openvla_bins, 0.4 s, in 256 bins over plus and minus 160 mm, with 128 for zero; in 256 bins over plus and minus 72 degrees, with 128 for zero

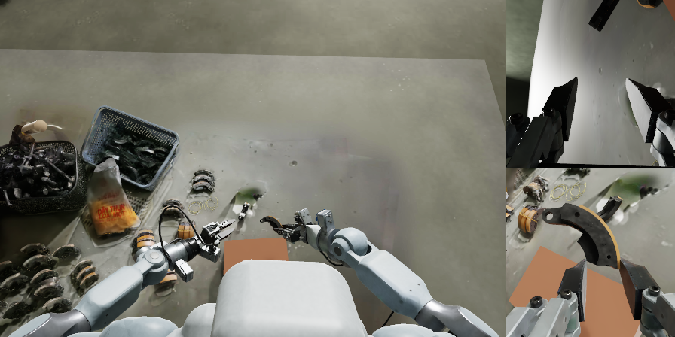R 88 204 1336, -63 -4 78, 75 -28 60, 29. L -69 189 1294, 76 -34 55, -12 76 64, 42. Camera 1442, -1 -45 -89

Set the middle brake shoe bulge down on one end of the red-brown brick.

93 131 108 125 136 137 0 124 136 103 157 123 168 107
